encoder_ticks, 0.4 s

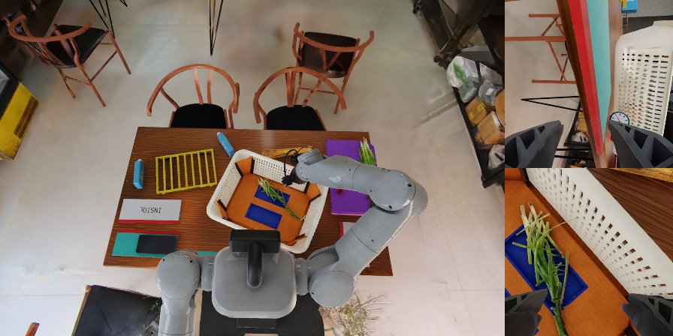R joints -134 54 117 -115 142 30 -18, 416 -147 162, 25 16 -95, 45 -89 -3, 63. L joints 162 -88 -120 -90 -56 34 -77, 9 249 5, 84 -49 -24, 21 -12 97, 35. Camera -129 -13 1305, 46 3 -89, 4 -100 -2
529,2665,3385,745,3666,2390,1849,63,3888,1044,682,1027,1410,2433,1171,35

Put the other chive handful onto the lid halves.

435,2772,3439,747,3670,2336,1820,59,3888,1044,682,1027,1410,2433,1171,35
